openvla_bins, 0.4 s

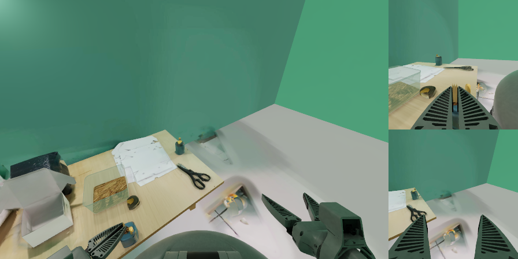R 282 213 489, 0 -19 98, 100 -3 0, 119. L -270 368 582, 55 -29 78, 83 30 -47, 11. Base. Camera 707, 0 -84 -55

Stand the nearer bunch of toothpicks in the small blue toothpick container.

128 128 128 128 128 128 253 127 134 131 128 128 128 16 128 128 128
